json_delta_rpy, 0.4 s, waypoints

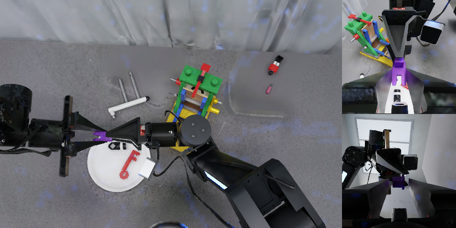R 365 130 221, -2 100 8, 5 9 -99, 34. L 363 154 217, 5 -82 -57, -100 -2 -5, 22. Camera 235 0 768, 31 -1 -95, -2 -100 0

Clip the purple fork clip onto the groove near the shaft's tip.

{"right": {"position": {"x": 0.4, "y": 0.6, "z": 0.5}, "rotation": {"roll": -0.7, "pitch": -0.5, "yaw": 0.4}, "grip": 0.00}, "left": {"position": {"x": 0.1, "y": -0.4, "z": 0.5}, "rotation": {"roll": -0.3, "pitch": 0.0, "yaw": 0.2}, "grip": 0.00}}
